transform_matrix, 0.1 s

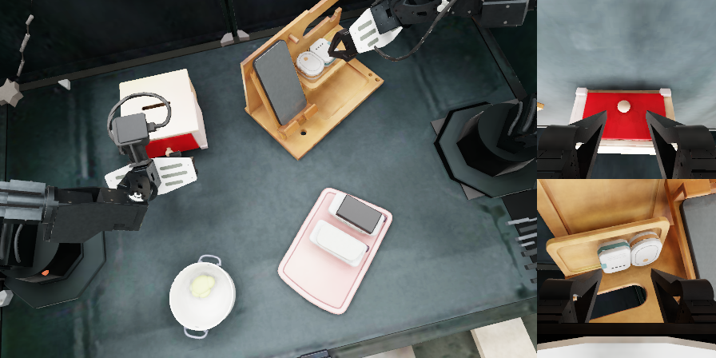R 230 -191 134, 40 49 -78, -49 83 27, 54. L 107 199 64, 67 -4 -74, 3 100 -3, 44. Camera -181 22 665, 32 -3 -95, -22 -97 -5
right matrix: -0.773 -0.495 0.397 0.230 -0.276 0.826 0.491 -0.191 -0.571 0.270 -0.775 0.134; gripper: 0.054
left matrix: -0.738 0.031 0.675 0.107 0.005 0.999 -0.040 0.199 -0.675 -0.026 -0.737 0.064; gripper: 0.044

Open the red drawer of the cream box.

right matrix: -0.726 -0.548 0.415 0.203 -0.380 0.823 0.423 -0.192 -0.573 0.150 -0.806 0.128; gripper: 0.055
left matrix: -0.738 0.031 0.674 0.107 0.004 0.999 -0.042 0.198 -0.675 -0.028 -0.737 0.065; gripper: 0.045
